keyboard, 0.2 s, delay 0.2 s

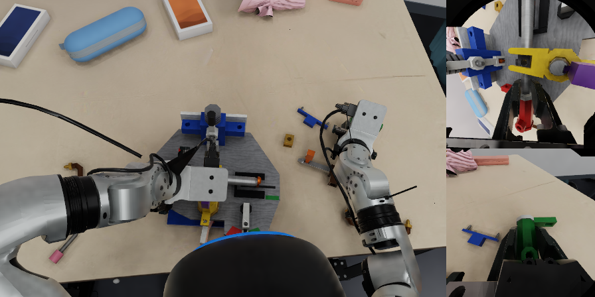R 277 665 400, 33 51 80, 93 -1 -38, 28. L -57 591 253, 26 86 43, -7 47 -88, 16. Camera 696, 0 89 46, 100 0 0

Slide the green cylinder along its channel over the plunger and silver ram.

R> a8 r12 s9 q8 x28 L> f1 s1 x16
